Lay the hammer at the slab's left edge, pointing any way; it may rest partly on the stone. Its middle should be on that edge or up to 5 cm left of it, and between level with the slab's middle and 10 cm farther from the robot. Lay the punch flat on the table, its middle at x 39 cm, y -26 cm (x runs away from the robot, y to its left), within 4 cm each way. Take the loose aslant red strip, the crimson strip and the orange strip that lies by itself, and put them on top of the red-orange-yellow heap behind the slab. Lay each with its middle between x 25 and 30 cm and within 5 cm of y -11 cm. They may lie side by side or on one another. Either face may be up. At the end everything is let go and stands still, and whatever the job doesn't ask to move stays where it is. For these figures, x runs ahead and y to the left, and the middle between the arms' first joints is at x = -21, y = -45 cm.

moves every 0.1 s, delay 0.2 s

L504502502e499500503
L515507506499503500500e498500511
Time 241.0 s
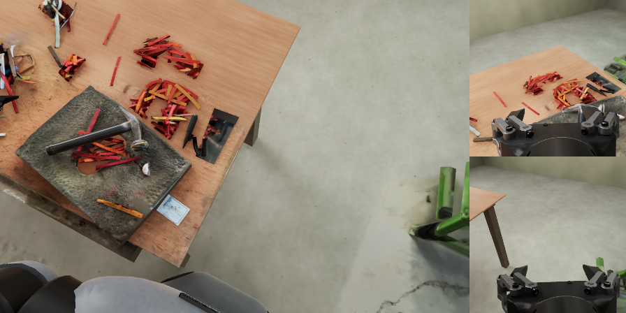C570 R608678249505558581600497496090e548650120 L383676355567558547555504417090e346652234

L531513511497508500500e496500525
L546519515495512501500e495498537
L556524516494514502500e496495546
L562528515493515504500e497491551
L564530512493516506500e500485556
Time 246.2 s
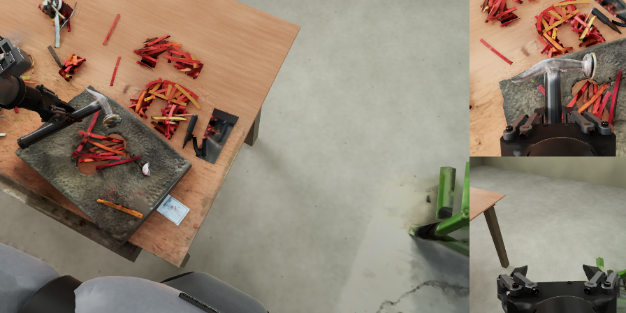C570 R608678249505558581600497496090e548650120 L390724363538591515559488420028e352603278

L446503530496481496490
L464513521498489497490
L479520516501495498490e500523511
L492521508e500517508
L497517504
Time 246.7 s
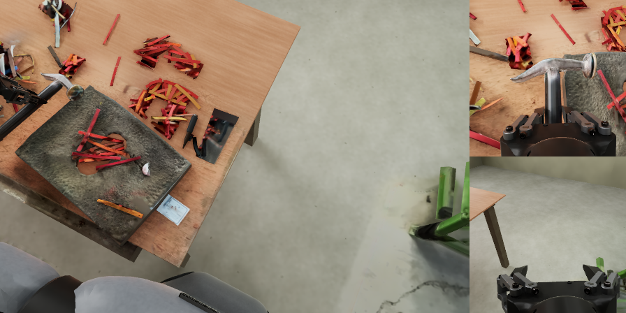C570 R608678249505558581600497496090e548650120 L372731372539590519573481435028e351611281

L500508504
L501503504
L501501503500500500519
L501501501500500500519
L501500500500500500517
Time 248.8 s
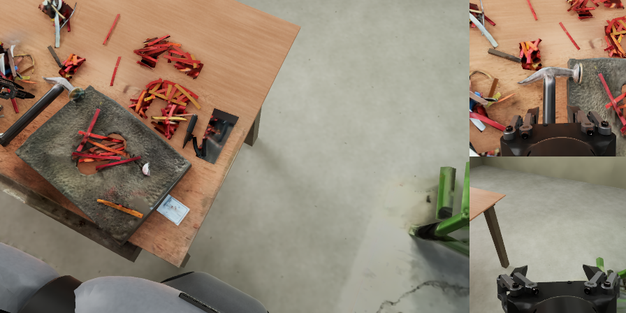C570 R608678249505558581600497496090e548650120 L377718368533592522580485442045e354598278

L574498486498495503495e508486505
L573499485498495504500
L572500485499495504495
L575499486499495503500e503514520
L575498487499495503495e506521529
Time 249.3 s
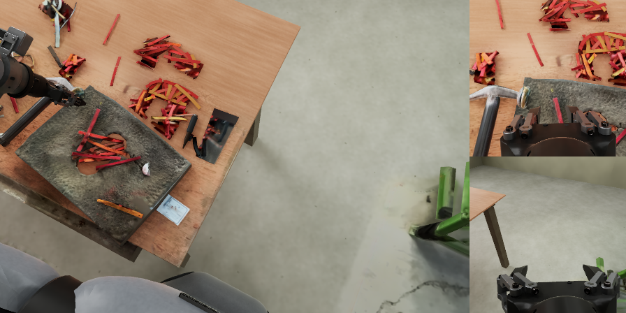C570 R608678249505558581600497496090e548650120 L411717363522594525588492454039e356597282

L573499487499495504500
L573500486498495504500
L573499487498494503500e557466559
L574505488499494505500e581447567
L569513486499497507500
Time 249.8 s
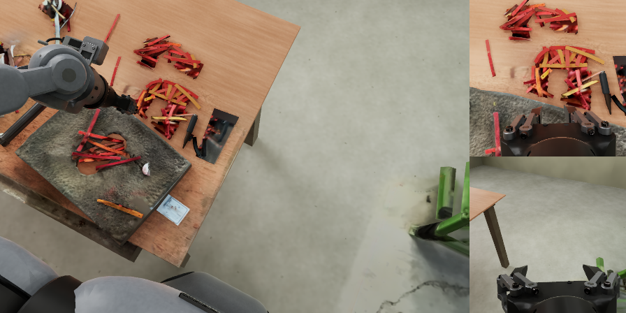C570 R608678249505558581600497496090e548650120 L441715359514596525594495466036e365602296

L548524487498498504500
L536528493
L520526495e518520521
L514519496e506522514
L507509499
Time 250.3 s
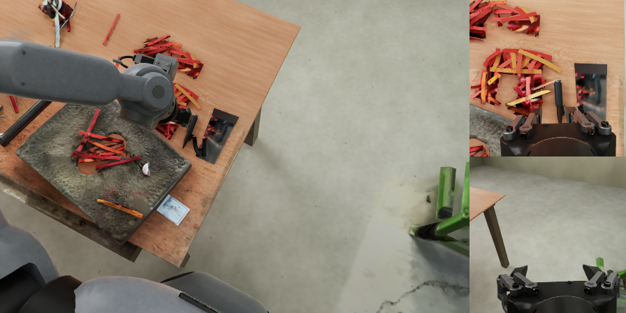C570 R608678249505558581600497496090e548650120 L465725353507597525595501468036e393592317

L502503501
L499500502
L499501501
L499501501
hold
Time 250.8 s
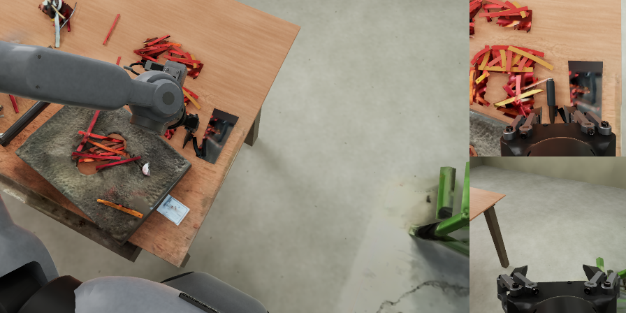C570 R608678249505558581600497496090e548650120 L467727353507597524595501468036e395597320

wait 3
L500511504
L502523508
L501527507
L501523506e501522508
L502515505e495521505
L501511502
L501505501500500499473
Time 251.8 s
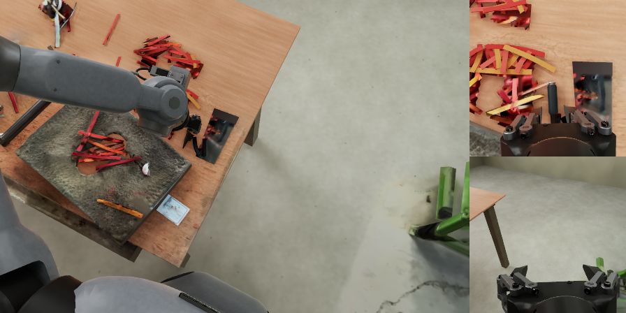C570 R608678249505558581600497496090e548650120 L467737357507597525595501468036e397603324

L500502500500500499473
L500500500500500500481
L500500499500500500493
L500500499500500500493
L501501499499500500493
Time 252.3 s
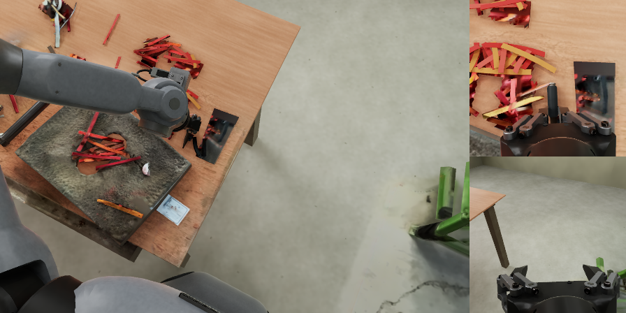C570 R608678249505558581600497496090e548650120 L468738357508597525595500469016e396606324

hold
hold
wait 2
L500488499
L500476499
L507464507501502499490
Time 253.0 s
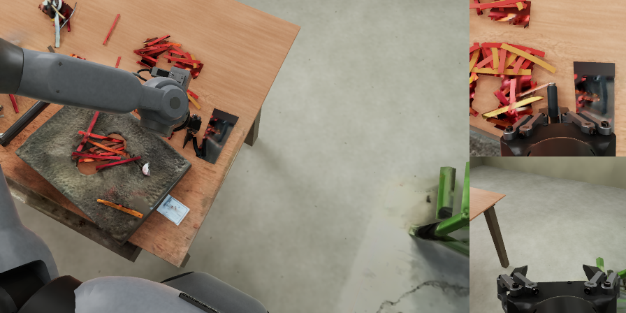C570 R608678249505558581600497496090e548650120 L468738356507597523595501469016e396605324

L513459511501504499490e489491492
L525469520502515499490e500496498
L535482528502526499490
L538494532501529500490
L540498535501528500490
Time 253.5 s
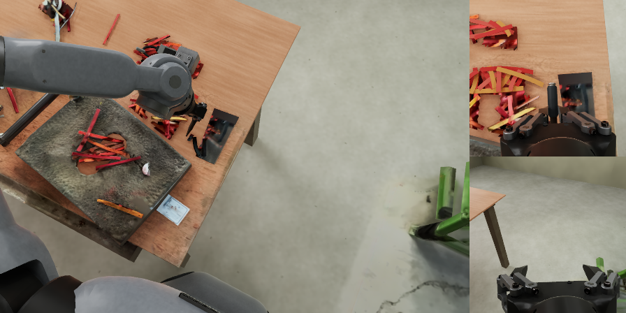C570 R608678249505558581600497496090e548650120 L479724363514597521582500443016e399601323

L541500536501528500490e546492513
L542499536501529500490e553490511
L533505535502527501490
L527511533502524501490
L517524521500513501490e542508507
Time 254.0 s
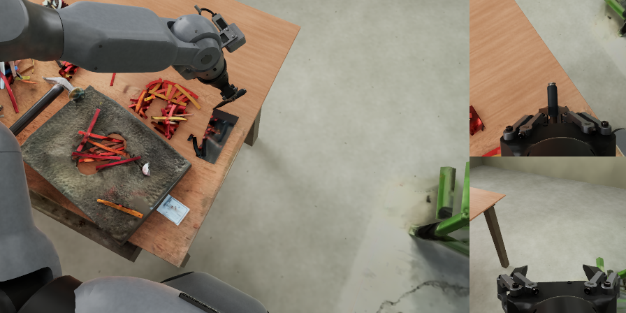C570 R608678249505558581600497496090e548650120 L499726377523597511541500409016e418601328

L510529515e538506504
L499526508
L497519504
L500510504
L500507503e516494498
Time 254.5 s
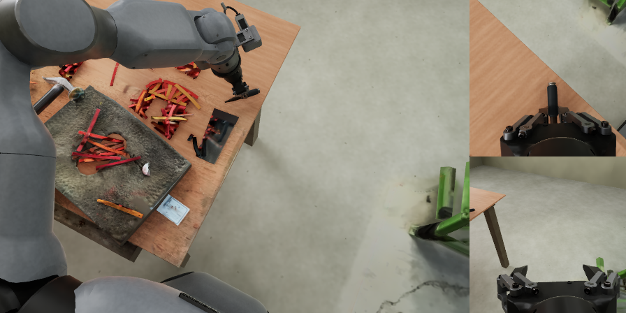C570 R608678249505558581600497496090e548650120 L503737381523597509535500406016e431604330

L500502503501500499519e515491497
L497500503501501501519
L497500501501500501516
L500498502501500500505
L500498501
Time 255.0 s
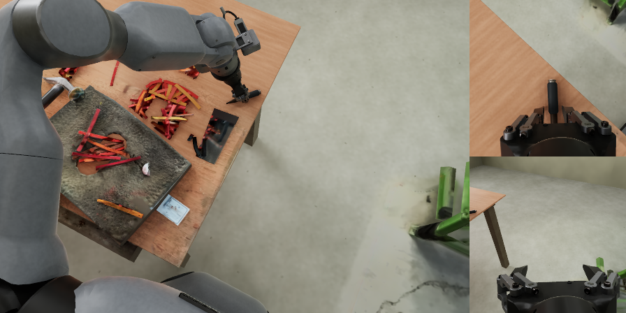C570 R608678249505558581600497496090e548650120 L503739382524597509535500406033e435604330

L500498502
L500498502
L500499502
hold
hold
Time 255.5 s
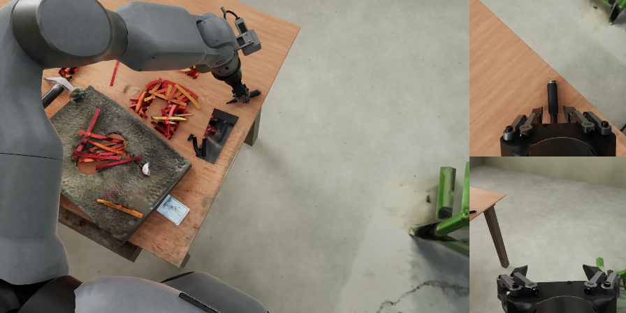C570 R608678249505558581600497496090e548650120 L503738382524597509534500406034e434602330

hold
L496487499
L493474497
L489460495
L486454491e492456482
L469466481498502501500e489457480
L454482472496504503500
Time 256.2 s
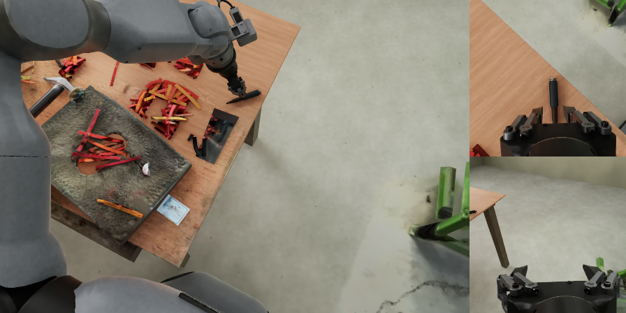C570 R608678249505558581600497496090e548650120 L499725380525596509535500406034e428594327

L442500463494504504496
L443504462494504503500
L444506459493505503495e478482485
L443506460493505502500e481483485
L441506462494504503495
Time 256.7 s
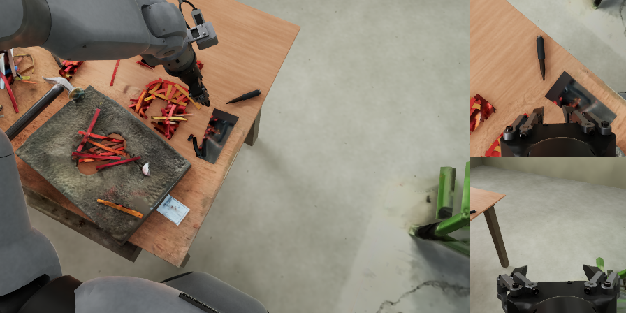C570 R608678249505558581600497496090e548650120 L471721363520598498526493404030e415580318

L441507461494503503500
L443506460493504503495
L443506461493504503500
L448505465494504502500
L453504467495503502500
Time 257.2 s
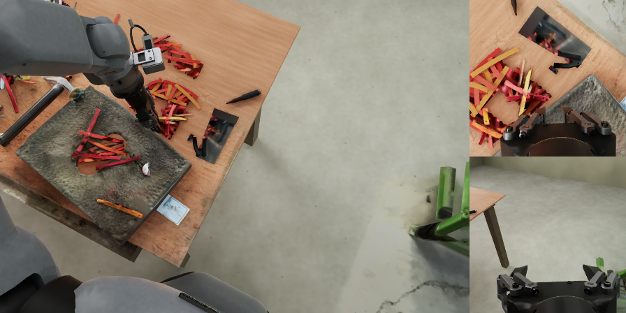C570 R608678249505558581600497496090e548650120 L441724346514598487519484403024e404575312

L464503474496502502500
L472503479496502501500
L483502488e490501495
L490501493
L497499496
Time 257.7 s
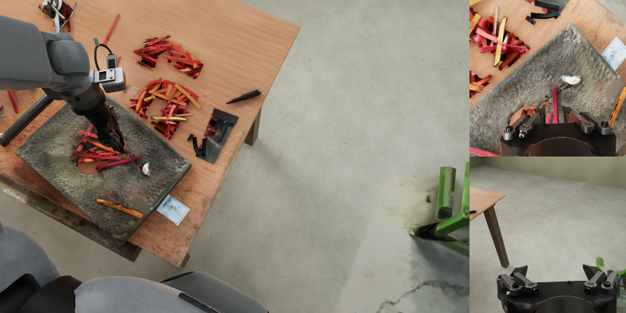C570 R608678249505558581600497496090e548650120 L426726336512598481516479403024e398574308

L499500497
L500500498
hold
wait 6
L502511498500501501494
L504522496500501501494
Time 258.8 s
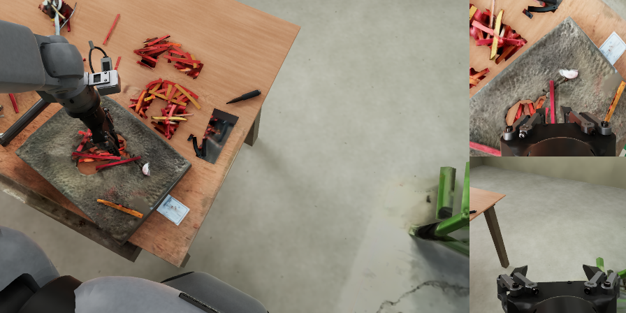C570 R608678249505558581600497496090e548650120 L426726335512597481516479403024e396575308

L504525494499501500494
L503522495
L502514499
L502508499
L501505501
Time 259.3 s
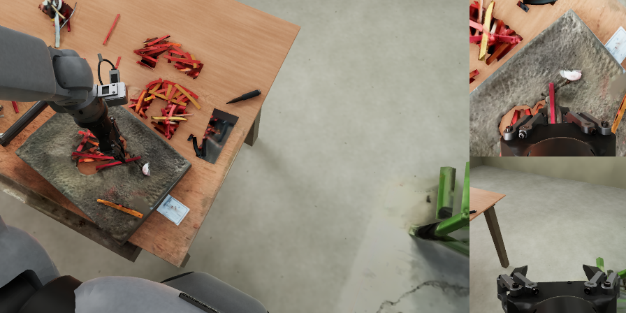C570 R608678249505558581600497496090e548650120 L427735333511597480515479403017e397580312

L501505500
L501503501500500500489
L501501501500500500489
L500501501500499500494
hold
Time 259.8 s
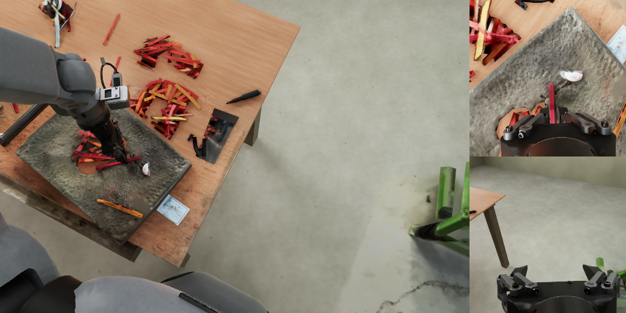C570 R608678249505558581600497496090e548650120 L427737333511597480514479403009e397581313

hold
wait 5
L500487500
L500473500
L512467513503507501500
L523470524505513501500
